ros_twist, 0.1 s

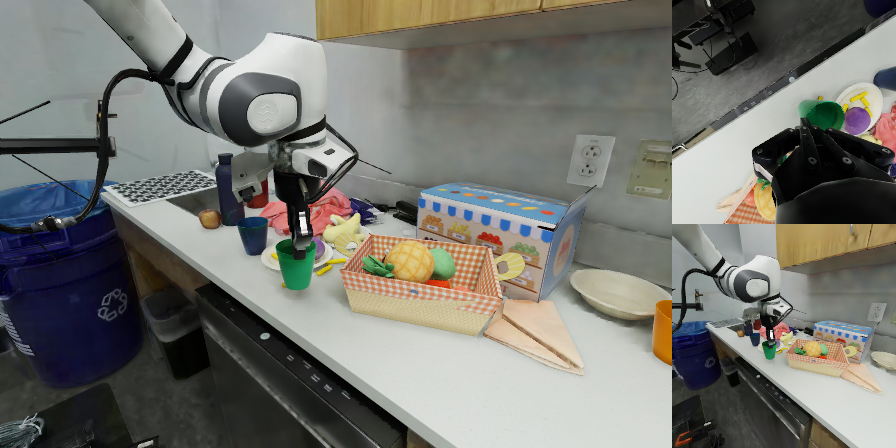R 508 115 122, 6 15 -99, 47 87 16, 2. Camera 175 -345 403, 63 68 -38, 73 -68 -2

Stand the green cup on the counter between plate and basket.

twist: {linear: {x: -0.010, y: -0.033, z: -0.070}, angular: {x: -0.04, y: 0.00, z: -0.13}}
gripper: {position: 0.000}
